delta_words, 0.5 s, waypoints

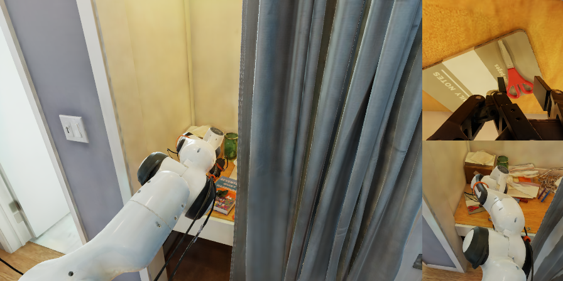R -108 721 1015, -37 90 20, -37 6 -93, 36. Camera 793, -1 43 90, 100 2 0

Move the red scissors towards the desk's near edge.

R left 19 down 47 away 14 tipaway 0 close 1
